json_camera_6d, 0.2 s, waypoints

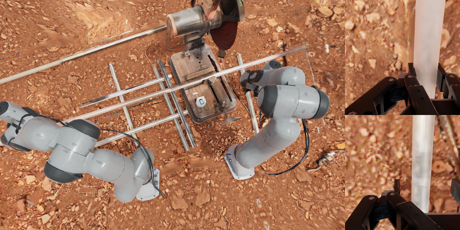R 535 -159 1315, 0 29 96, -100 8 -2, 67. L -739 80 1128, -5 32 95, -35 -89 28, 28. Camera 1264, 0 -30 -96
{"right": {"position": [0.535, -0.159, 1.315], "rotation": [0.083, 0.952, -0.294, -0.997, 0.080, -0.024], "gripper": 0.067}, "left": {"position": [-0.739, 0.080, 1.128], "rotation": [-0.937, 0.315, -0.152, -0.347, -0.895, 0.281], "gripper": 0.028}}

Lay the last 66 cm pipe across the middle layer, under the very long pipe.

{"right": {"position": [0.535, -0.153, 1.341], "rotation": [0.094, 0.951, -0.296, -0.996, 0.089, -0.031], "gripper": 0.068}, "left": {"position": [-0.739, 0.080, 1.128], "rotation": [-0.936, 0.318, -0.148, -0.348, -0.895, 0.279], "gripper": 0.000}}
